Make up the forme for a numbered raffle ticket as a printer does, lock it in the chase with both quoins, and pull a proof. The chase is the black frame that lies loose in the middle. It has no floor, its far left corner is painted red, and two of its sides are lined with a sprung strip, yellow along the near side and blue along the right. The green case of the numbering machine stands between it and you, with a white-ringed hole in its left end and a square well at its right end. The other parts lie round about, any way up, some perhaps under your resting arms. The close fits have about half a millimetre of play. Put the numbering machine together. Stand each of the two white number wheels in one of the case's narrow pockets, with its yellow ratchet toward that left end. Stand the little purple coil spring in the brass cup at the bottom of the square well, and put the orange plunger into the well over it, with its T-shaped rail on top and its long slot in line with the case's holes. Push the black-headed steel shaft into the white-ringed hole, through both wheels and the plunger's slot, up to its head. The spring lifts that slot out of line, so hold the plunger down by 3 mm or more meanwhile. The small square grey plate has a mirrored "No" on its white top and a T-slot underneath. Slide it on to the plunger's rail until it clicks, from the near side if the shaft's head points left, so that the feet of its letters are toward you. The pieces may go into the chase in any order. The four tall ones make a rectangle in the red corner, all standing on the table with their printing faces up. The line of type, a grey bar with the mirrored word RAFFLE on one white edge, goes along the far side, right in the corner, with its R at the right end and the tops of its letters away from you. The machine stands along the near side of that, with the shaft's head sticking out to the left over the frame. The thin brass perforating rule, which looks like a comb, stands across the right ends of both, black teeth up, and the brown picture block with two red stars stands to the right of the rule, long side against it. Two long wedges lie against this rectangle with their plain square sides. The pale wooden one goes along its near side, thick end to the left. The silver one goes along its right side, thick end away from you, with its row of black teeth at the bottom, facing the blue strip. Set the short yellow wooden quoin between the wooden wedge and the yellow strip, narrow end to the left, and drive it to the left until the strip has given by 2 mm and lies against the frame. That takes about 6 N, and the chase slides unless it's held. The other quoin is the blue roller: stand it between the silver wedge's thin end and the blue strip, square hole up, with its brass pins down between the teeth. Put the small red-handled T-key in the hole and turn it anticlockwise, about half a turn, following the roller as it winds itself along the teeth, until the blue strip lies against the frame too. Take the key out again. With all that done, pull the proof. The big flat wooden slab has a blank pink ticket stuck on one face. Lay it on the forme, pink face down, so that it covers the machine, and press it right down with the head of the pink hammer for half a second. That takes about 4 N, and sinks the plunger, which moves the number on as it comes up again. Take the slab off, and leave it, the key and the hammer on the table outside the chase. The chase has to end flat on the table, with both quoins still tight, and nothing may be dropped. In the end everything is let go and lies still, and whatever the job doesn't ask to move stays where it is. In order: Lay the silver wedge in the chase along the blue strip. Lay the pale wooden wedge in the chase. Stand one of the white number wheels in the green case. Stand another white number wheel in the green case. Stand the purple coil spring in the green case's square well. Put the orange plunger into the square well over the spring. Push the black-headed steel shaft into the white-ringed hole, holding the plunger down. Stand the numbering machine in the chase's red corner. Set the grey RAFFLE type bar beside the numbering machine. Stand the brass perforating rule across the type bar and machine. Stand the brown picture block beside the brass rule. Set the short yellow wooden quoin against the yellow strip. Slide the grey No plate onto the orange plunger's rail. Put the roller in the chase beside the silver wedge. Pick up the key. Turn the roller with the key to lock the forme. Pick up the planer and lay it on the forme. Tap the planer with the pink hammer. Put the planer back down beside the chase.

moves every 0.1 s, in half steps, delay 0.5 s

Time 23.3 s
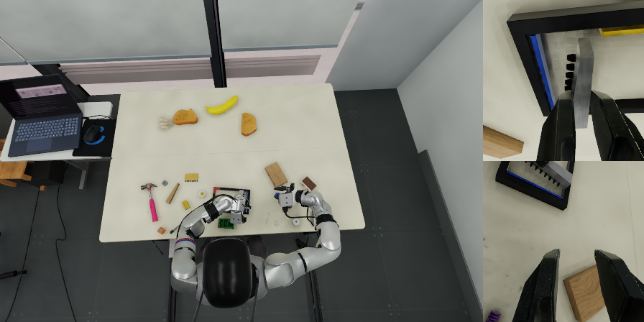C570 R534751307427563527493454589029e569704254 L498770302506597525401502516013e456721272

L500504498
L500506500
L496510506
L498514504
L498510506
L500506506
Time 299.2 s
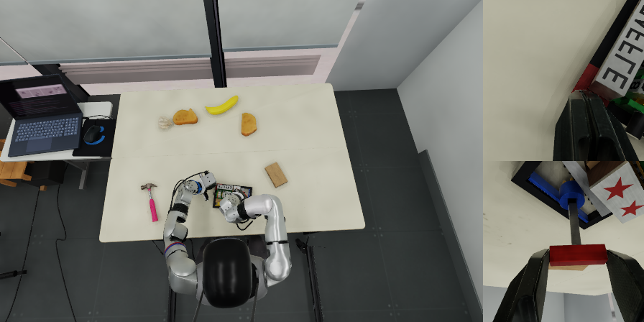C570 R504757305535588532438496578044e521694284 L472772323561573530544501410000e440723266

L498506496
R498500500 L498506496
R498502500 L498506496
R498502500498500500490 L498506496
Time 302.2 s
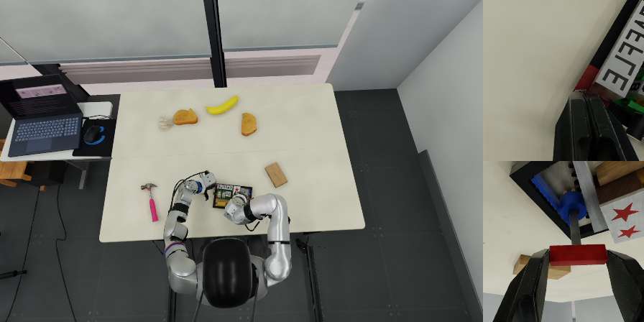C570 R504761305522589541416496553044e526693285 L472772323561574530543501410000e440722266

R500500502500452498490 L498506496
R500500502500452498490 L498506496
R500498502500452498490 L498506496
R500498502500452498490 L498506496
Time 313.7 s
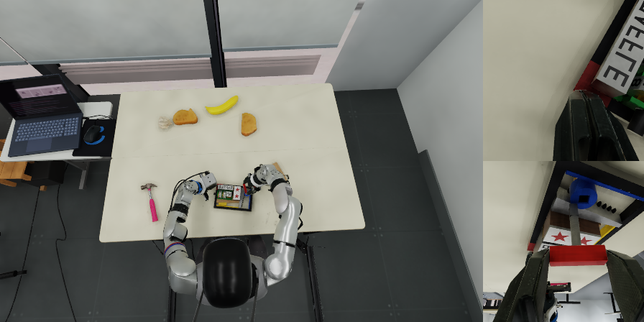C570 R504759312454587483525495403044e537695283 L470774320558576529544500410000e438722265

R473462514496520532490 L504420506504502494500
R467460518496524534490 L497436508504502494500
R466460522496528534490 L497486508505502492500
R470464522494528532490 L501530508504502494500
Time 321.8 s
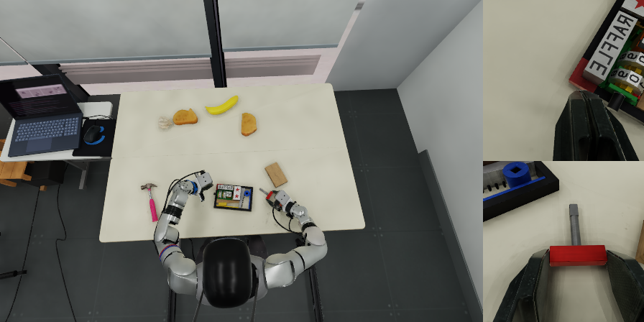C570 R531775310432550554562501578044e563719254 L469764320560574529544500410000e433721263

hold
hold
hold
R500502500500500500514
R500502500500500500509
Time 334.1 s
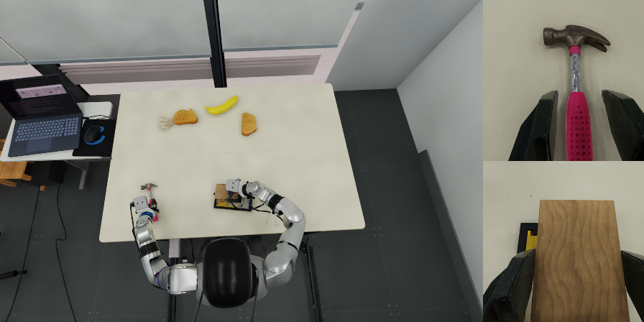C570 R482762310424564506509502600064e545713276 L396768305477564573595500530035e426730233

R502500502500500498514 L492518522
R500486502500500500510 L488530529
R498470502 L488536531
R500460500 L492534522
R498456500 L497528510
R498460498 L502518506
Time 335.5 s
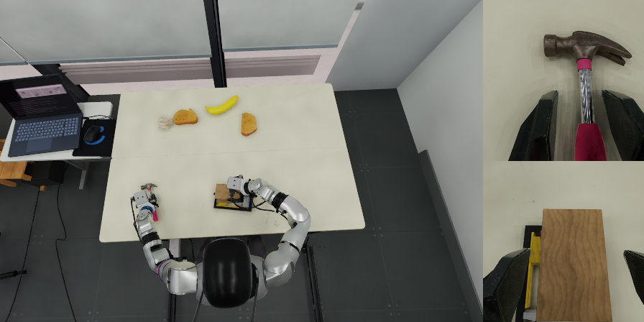C570 R484754310425566506510502599076e548708277 L393774312476564573595500531035e427729243

R496486500 L508506505500500498495
R494490502 L508504505
R494492502 L506502504
R494492502 L506502504
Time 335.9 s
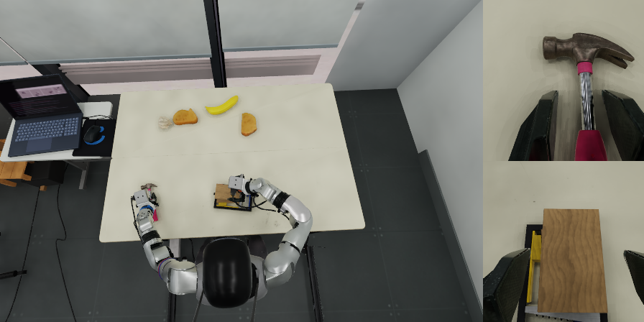C570 R486752311425566506510502599076e549707276 L393775313476564573595500531035e427729244

R494492504 L506502504
R496492502 L504502502500500500469
R496494502 L502500500500500500469
R498498500 L502500500500500500483
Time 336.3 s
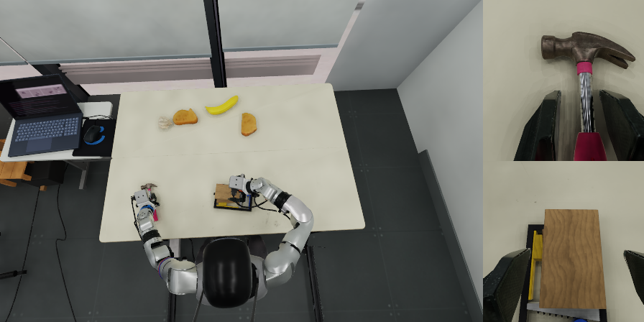C570 R486751311425566506510503599076e550706276 L393776313476564573595500531031e427729245

R498500500 L500500500500500500488
L500500500500500500489
L500500500500500500489
hold
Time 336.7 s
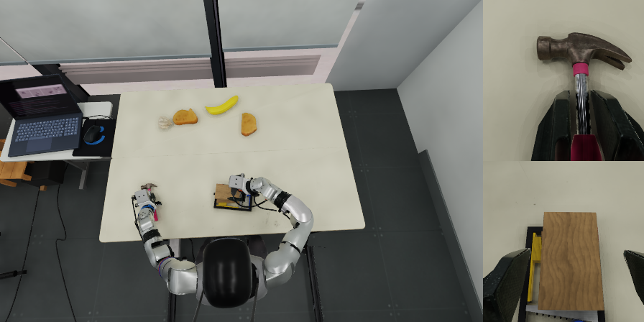C570 R486750311424565506510503599076e550706276 L394776314477564573595499530012e427729245

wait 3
R516498497500512500500 L500484500
R530496496500524498500 L502468500
R545494489498536498500 L522452498499506488490
R547494487496540498500 L542436501500510476491
R555494488496544498500 L562436502500514466491
R551492486498544500500 L574446501501518460491
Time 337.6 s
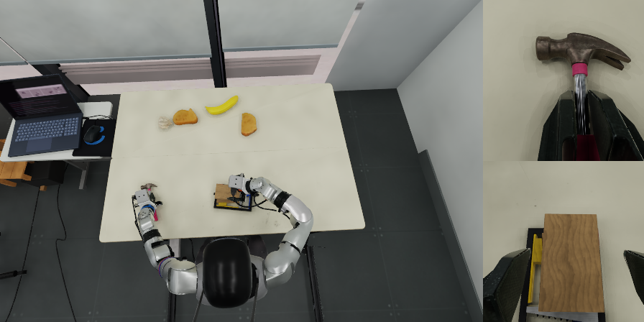C570 R486750311424565507511502599076e551706275 L394776314477564573595500530012e427729244

R555492488498544500500 L578458498499518458491
R551492486498542500500 L576458497499518458491
R551492488498542500500 L578458498499518458491
R553494486496544498500 L578456498499518458491
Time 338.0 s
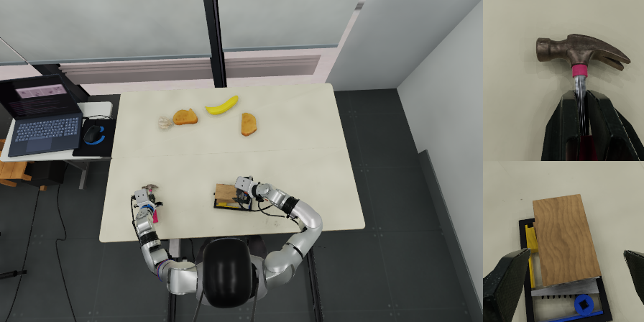C570 R495749310429566525534502594076e558704270 L400769312487569571596491526009e425728242

R555500488498544498500 L580456498499518458491
R553504488498542500500 L580456498499518458491
R535516490498528500500 L580458498499520456491
R518526495498514500500 L583458496499520454491
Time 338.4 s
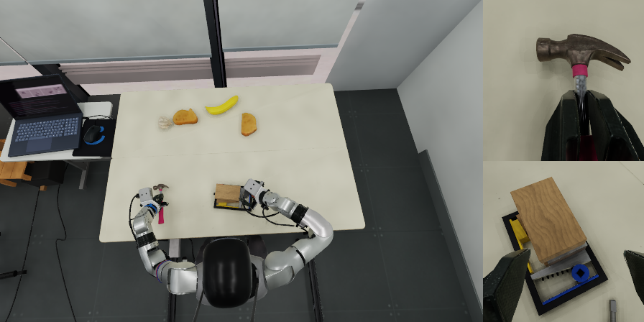C570 R504747309439566543558502581076e565702263 L413764310512572568593469517009e424727241

R506524496 L583462494499518454491
R506518496 L583462494497518454491
R508510497 L585460494497518452491e501496512
R506510494 L583460496497518454491e501494512
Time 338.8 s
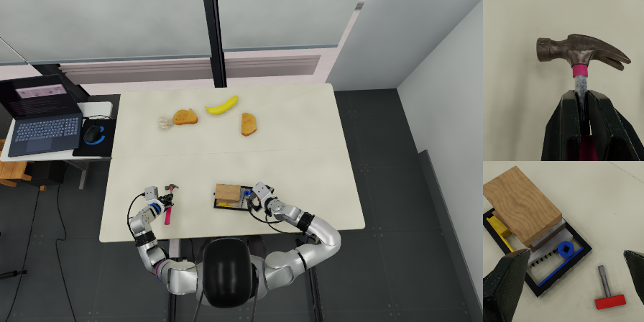C570 R513747307451567556576501565076e568700258 L426759309535569563585449510009e424727243

R506510494 L587462492497520452491
R506510494 L587460494499520452491
R506508496 L585460492497520452491
R504504496 L583458492497520452491
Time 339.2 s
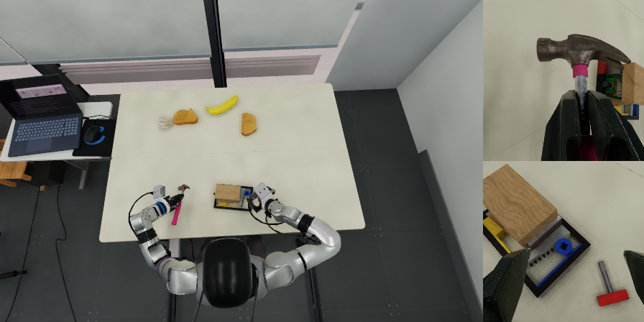C570 R513749308451567556577503564076e568701257 L440755307557560556571430504009e425727246

L583458492497518452491
L581460492497518452491e509502513
L581458492498518450491e507498513
L579458494498518450491
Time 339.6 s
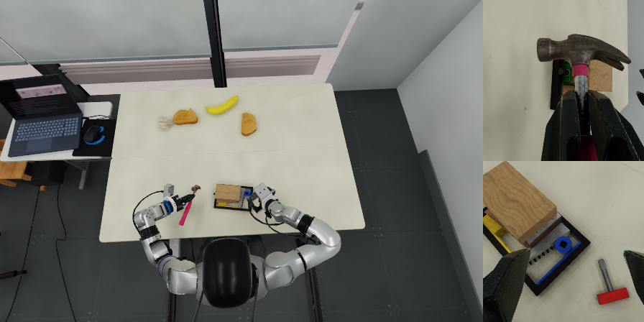C570 R513750307452567556577503564076e568701257 L454751305575546547552415500009e427727248

L556464498499512462491
L548468499500510468491
L544470499500510468491
L548470497500510466491e509498515
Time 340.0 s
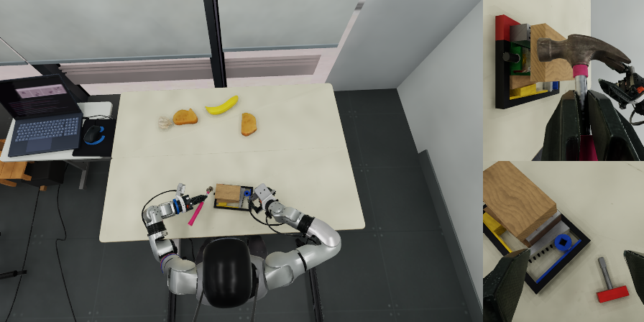C570 R514750307452568556577502564076e569701257 L467748303589529536531405500009e430729250

L530480500500506478491e499494510
L520488501501504482491
L516492505503502482491
L512500505503502486491
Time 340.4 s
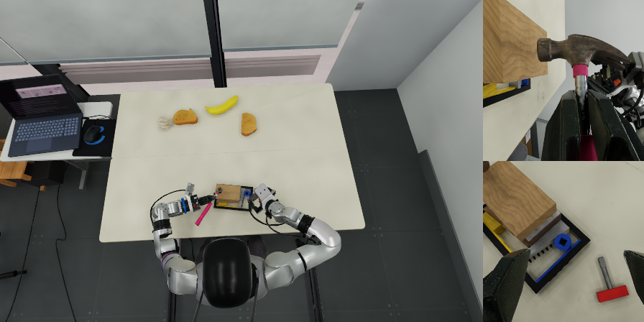C570 R514750307452568556577502564076e569701257 L477744302595511529512401500009e432729252

L510504503501500490491
L508500505503500492491
L506498506503500492491
L504502506502500494491
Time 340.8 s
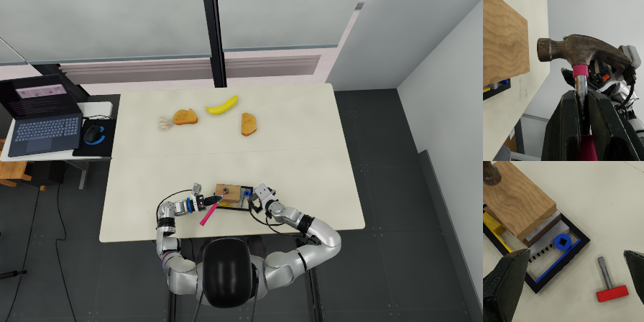C570 R514750307452568556577502564076e569701257 L481744301597504525504400501009e433729254

L504502506503498492491
L502496506503498492491
L502490506503498492491
L502486506502500494491
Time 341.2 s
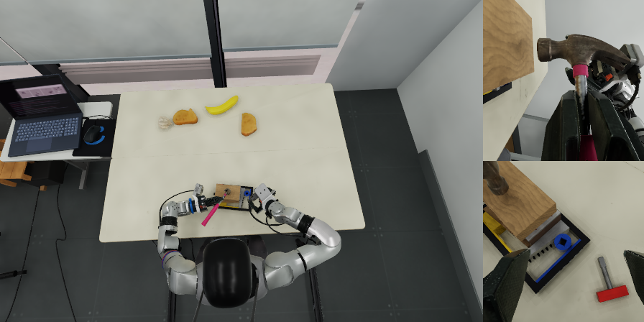C570 R514750307452568556577502564076e569701257 L482747301597503524503400502009e434729255

L504484506502500494491
L502484506502500494491
L502484506503498492491
L502486506503498492491
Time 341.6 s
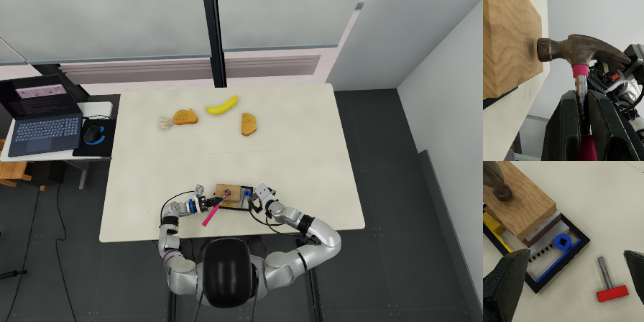C570 R514750307452568556577502564076e569701257 L482749301597503524502400502009e434729255

L502488506
L502492504
L502494502
hold
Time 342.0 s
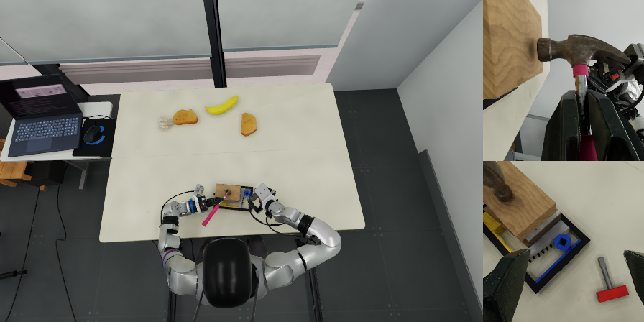C570 R514750307452568556577502564076e569701257 L482749301597502524502400501009e434728256

hold
hold
hold
L500510500
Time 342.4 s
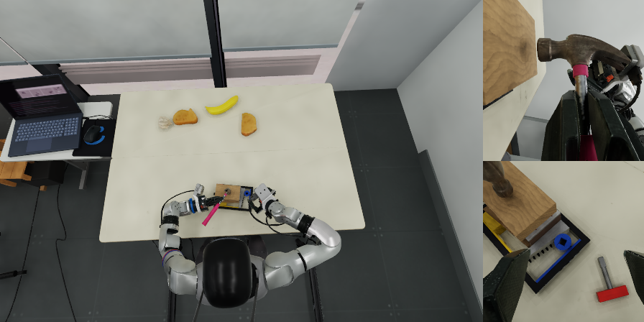C570 R514750307452568556577502564076e569701257 L482748302597499525499400501009e434728256

L498518500
L498528498
L498532496
L500528496
L498526496
L498526496
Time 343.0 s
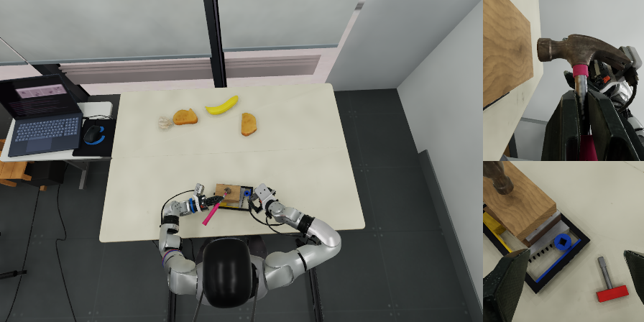C570 R514750307452568556577502564076e569701257 L483747302597497525497400500009e435728256

L498524496
L498528496498502506491
L498532494497502508491
L498530494497502510491
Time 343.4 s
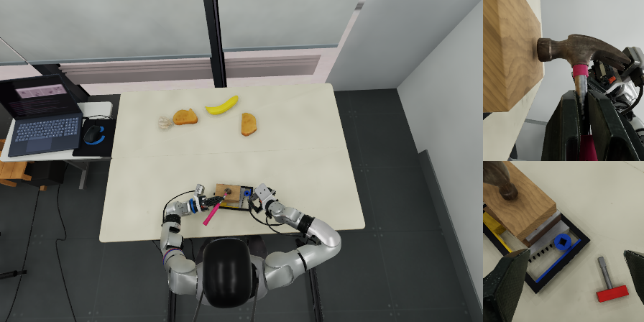C570 R514750307452568556577502564076e569701257 L482751302597497526497400500009e436728258

L497526492497502512491
L499524492495502512491
L499524492495502512491
L497524492495502510491
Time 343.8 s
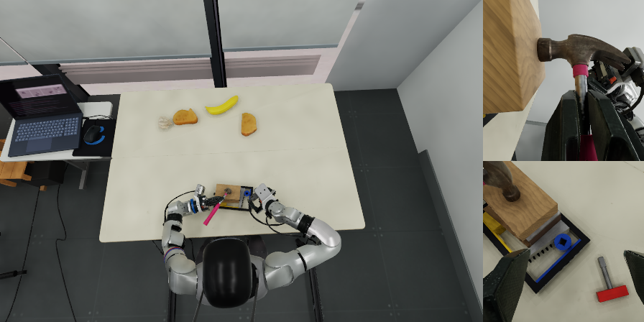C570 R514750307452568556577502564076e569701257 L483752303596494526494400499009e437728259

L497524492495502510491
L496522494495500510491
L498512496498500506491
L498510496
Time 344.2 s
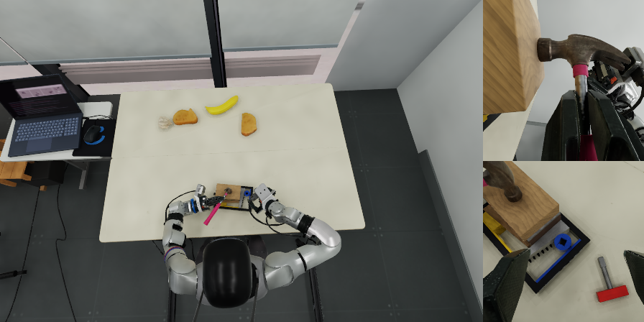C570 R514750307452568556577502564076e569701257 L483752303596494526494400498009e438728260

L498510496
L498510496
L498508496
L498494498
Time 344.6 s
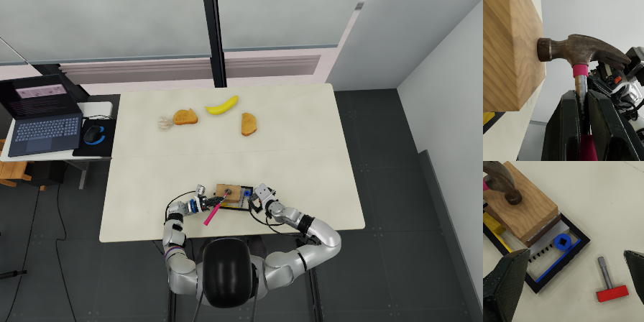C570 R514750307452568556577502564076e569701257 L483753303597496526496400498009e438728260

L498480498
L496464498
L498446500
L481440507506498506491
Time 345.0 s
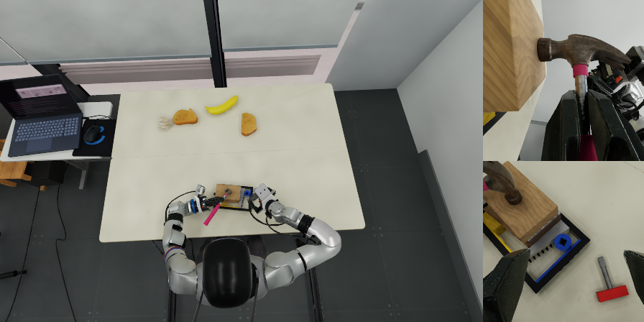C570 R514750307452568556577502564076e569701257 L483753303597496526497400498009e437728259

L467438512515494515491
L453454515520492523491
L451464517526494524491
L447474518528494526491
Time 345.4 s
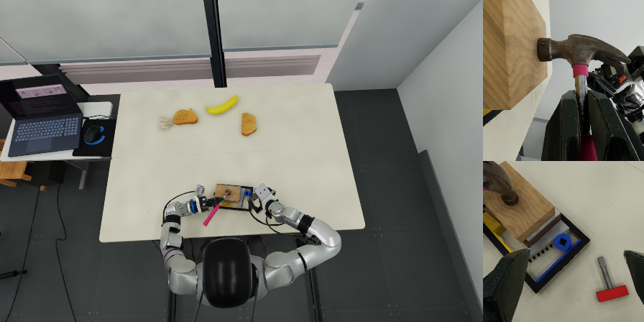C570 R514750307452568556577502564076e569701257 L482752302597504525504400502009e434728256

L447484516528494528491
L445490516526492532491
L447490518528494532491
L446490520528494532491
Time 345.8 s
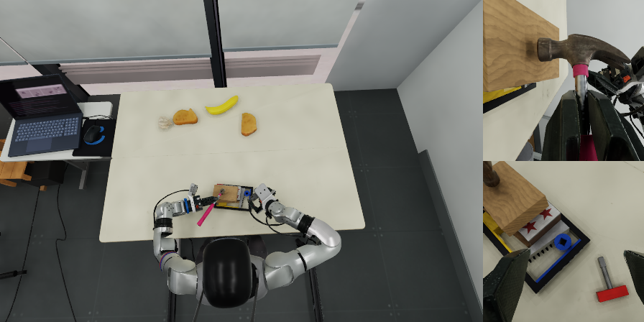C570 R514750307452568556577502564076e569701257 L474749302594520529522403496009e429727252

L446492520530494532491
L447494518528494532491
L444494522530494532491
L444494522530494534491
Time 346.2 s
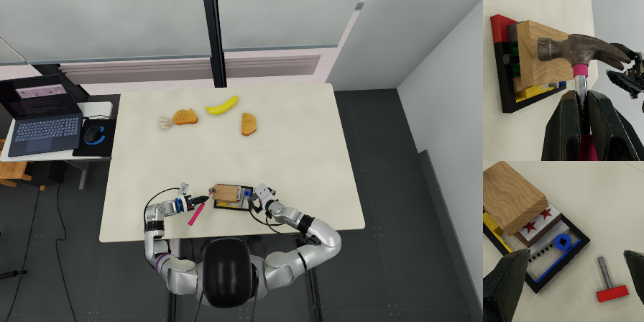C570 R514750307452568556577502564076e569701257 L464751304586538534544411487009e424723249

L442496522530494534491
L442498522530494534491
L440498526532494536491
L440500524530494536491
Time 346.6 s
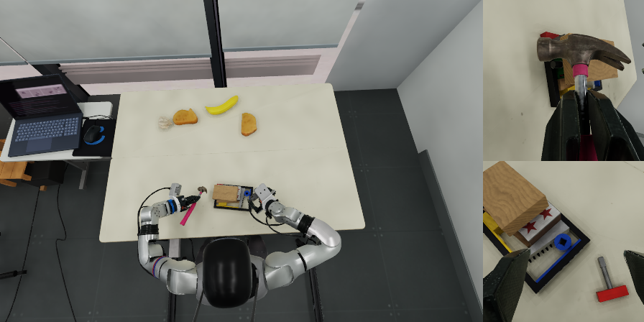C570 R514750307452568556577502564076e569701257 L453754305574552542564426479009e421721246

L440500526529496538491
L440500526529496538491
L440504524529496538491
L438506522529496538491
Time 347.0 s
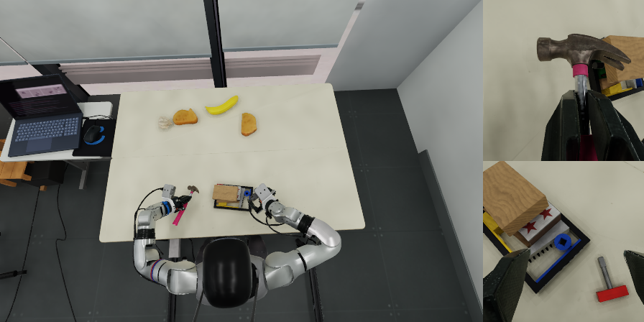C570 R514750307452568556577502564076e569701257 L443758306559562551580446474009e419720242

L438506524531496540491
L444512524528494536491
L456514521522496528491
L467510518519498519491
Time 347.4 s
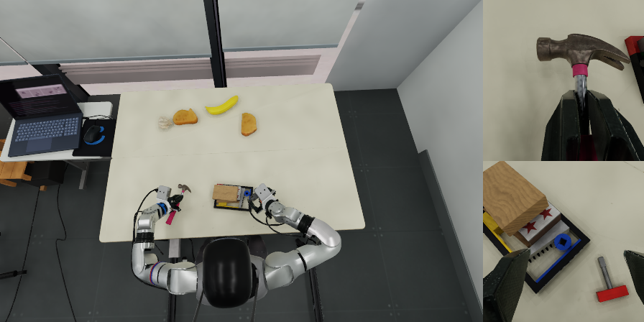C570 R514750307452568556577502564076e569701257 L432763308542568561591469472009e418720239

L477508512513500513491
L489508511510502507491
L495500510508502503491
L497496510508502501491
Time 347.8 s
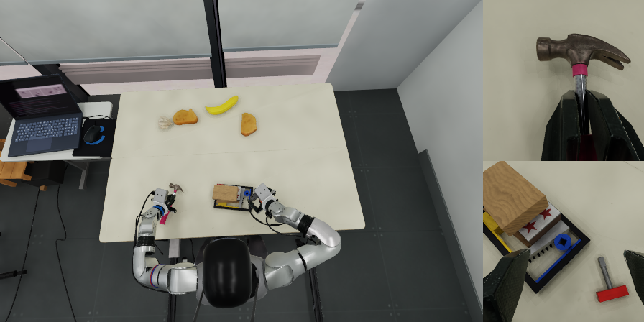C570 R514750307452568556577502564076e569701257 L423768310525567570596492473009e419722237

L499494512508502499491
L501498510506502498491
L501498510506502498491
L501498512508502499491
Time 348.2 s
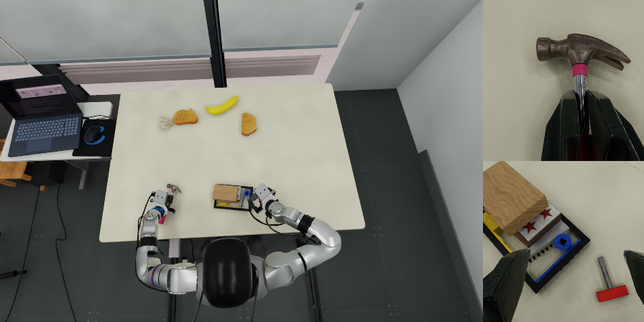C570 R514750307452568556577502564076e569701257 L420772310520567572597499474009e420724237

L499498512508502499491
L499492512506502498491
L501492508
L501492508
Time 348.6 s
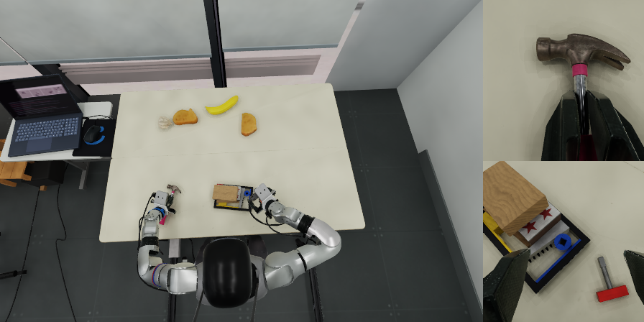C570 R514750307452568556577502564076e569701257 L420775310520566572597499474009e421725238

L501490508
L501490508
L501492508
L501492508
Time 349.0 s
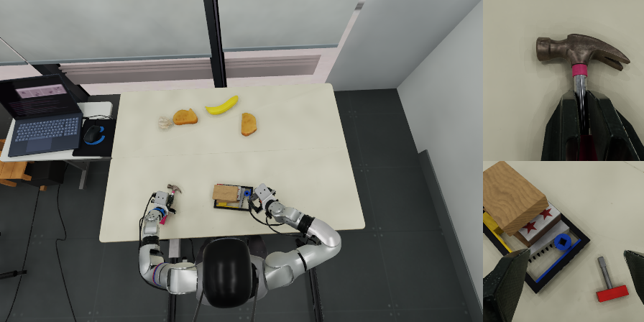C570 R514750307452568556577502564076e569701257 L420775311521565573596499474009e422725238

L501490508
R486500503502488500506 L501490508504502500525
R470498504502478500506 L502492506504502500525
R458498505502466498500 L504478506504502498519
R452500503502460498500 L500466504
R452502505502458498500 L498450502
R452502505502458498500 L490440501
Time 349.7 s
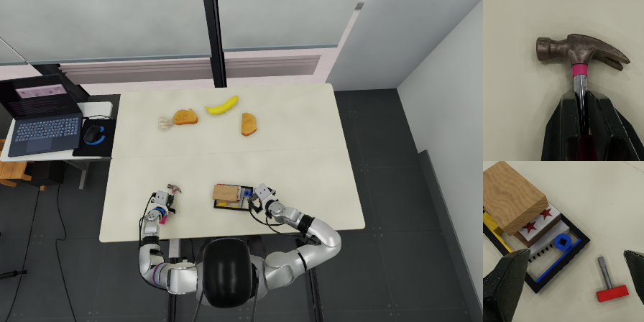C570 R513750307451567556577502564079e568701258 L420775311520565573597499474014e422725238

R454502505502458496500 L486442501
R454500505502458496500 L486450501
R453500507502458498500 L490468499
R455500507502460498500 L496482500
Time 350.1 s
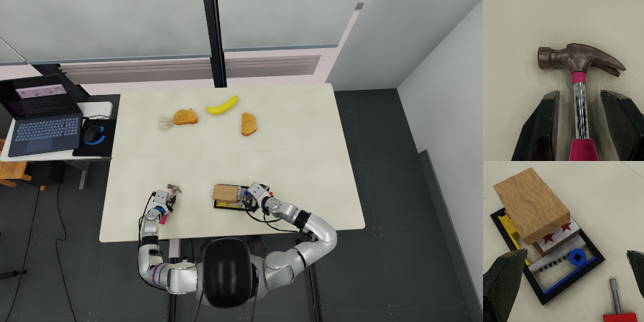C570 R504749307439566544560502580081e565703262 L420771312521565573596501473033e421724238

R470500506502474498500 L498492500
R475502506502478498500 L498492500
R474502504502478498500 L498492500
R472500506504478500500 L496492502
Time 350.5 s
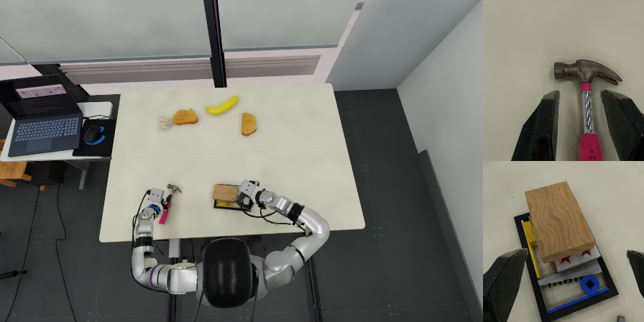C570 R495749308430566527538502593081e560704268 L417764312520565574596501473033e418721236

R477500506504482500500 L498494502
R486498505504488500500
R490500505504492500500
R494506504
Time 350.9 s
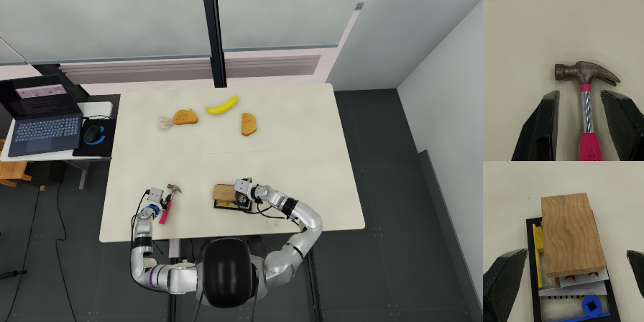C570 R490750308427566515522502597081e556705272 L417763312520564574596500473033e418720236

R494508504
R494512502
R494508502
R494502502
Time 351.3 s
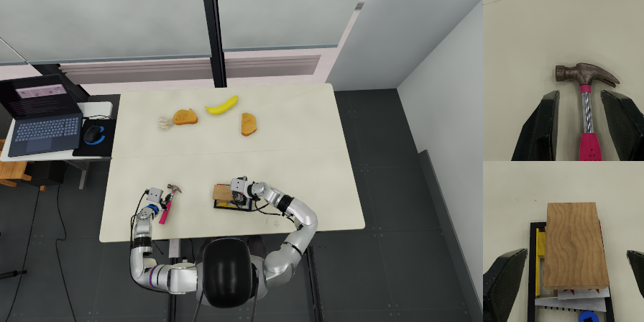C570 R488751308426566511515501599081e553706274 L417763312521564574596500473033e418720236

R496498502
R496498500
R494496500
R494496500
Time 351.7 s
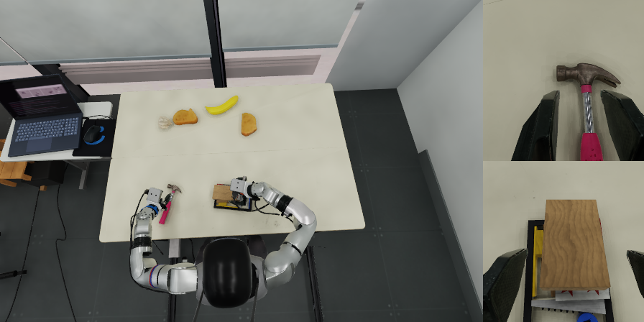C570 R487753309426566510514501599081e552707274 L417763312521564574596500473033e418720236

R496496500
R498496502
hold
hold
hold
